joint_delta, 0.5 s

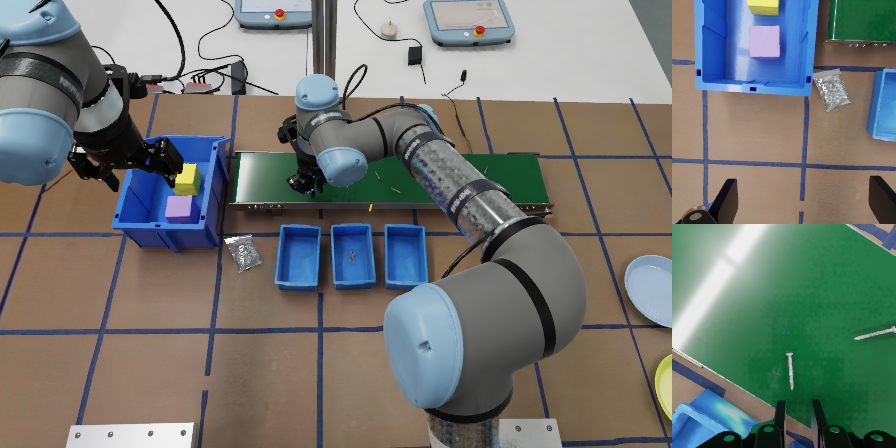R joints 110 -55 75 -111 -88 -10, 623 5 32, 0 0 -100, 53 -85 0, 20. L joints -87 -85 -89 -96 91 0, 461 277 306, 1 -1 -100, 6 -100 1, 88. Camera 77 -17 915, 46 -3 -89, -1 -100 2

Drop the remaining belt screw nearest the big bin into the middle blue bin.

R508539447515500461501
